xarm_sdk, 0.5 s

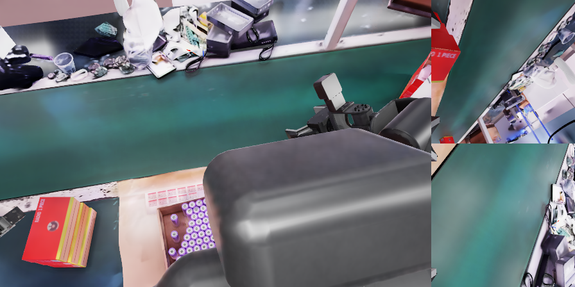R 433 -227 153, 61 36 -71, 51 -86 -1, 107. L 288 478 182, 73 -58 -37, -11 -63 77, 94. Camera 16 78 852, 48 -9 -87, -18 -98 0
right.set_servo_cartesian([432.7, -227.1, 152.8, -179.6, -44.9, 30.1])
right.set_gripper_position(850)
left.set_servo_cartesian([287.6, 477.6, 182.1, 115.5, -31.8, 37.6])
left.set_gripper_position(750)

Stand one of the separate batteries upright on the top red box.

right.set_servo_cartesian([432.8, -227.0, 152.8, -179.6, -44.9, 30.2])
left.set_servo_cartesian([280.3, 460.4, 213.4, 117.8, -40.4, 23.4])
left.set_gripper_position(640)
